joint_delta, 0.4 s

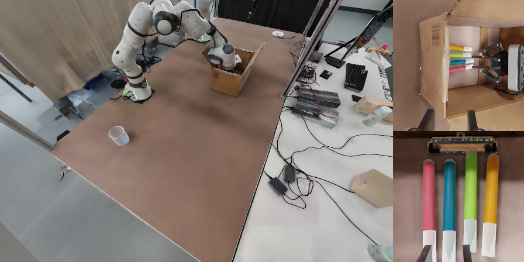R joints 24 40 15 -103 33 154 -86, 533 -53 49, -2 47 -88, 100 4 0, 33. L joints 11 -2 -31 -112 -33 118 -7, 525 222 385, 1 -53 -85, 2 -85 53, 34. Camera 846 -1152 849, -29 50 -82, 87 49 -1

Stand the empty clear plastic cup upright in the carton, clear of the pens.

R504401482480486426542499 L500500500500500500500501
